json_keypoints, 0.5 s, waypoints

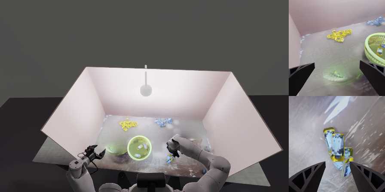R 368 -196 86, -1 0 -100, -82 -57 0, 42. L 366 411 229, 76 -31 -56, -39 -92 -3, 90. Camera -52 13 1322, 68 2 -73, 1 -100 -2
{"right": {"points": [369.0, -196.4, 206.4, 393.8, -178.7, 86.2, 342.9, -213.8, 86.5]}, "left": {"points": [274.6, 448.1, 296.9, 344.8, 360.3, 227.7, 388.0, 461.2, 230.7]}}

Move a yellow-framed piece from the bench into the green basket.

{"right": {"points": [376.2, -208.7, 201.0, 396.3, -185.8, 80.9, 345.5, -220.4, 81.5]}}
